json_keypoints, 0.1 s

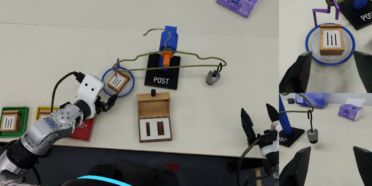R 326 -233 131, 88 43 -21, 44 -90 0, 59. L 304 149 58, 80 -28 -54, -33 -95 1, 57. Camera 82 -9 712, 34 10 -94, 27 -96 0
{"right": {"points": [221.0, -284.7, 156.9, 308.8, -197.7, 131.3, 343.6, -268.1, 131.5]}, "left": {"points": [208.4, 182.2, 122.9, 291.3, 112.0, 58.8, 316.6, 185.1, 58.1]}}

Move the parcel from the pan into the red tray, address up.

{"right": {"points": [221.1, -284.7, 156.9, 308.7, -197.3, 131.2, 343.8, -268.3, 131.5]}, "left": {"points": [209.8, 180.3, 112.2, 294.2, 109.9, 50.2, 319.6, 183.6, 50.1]}}
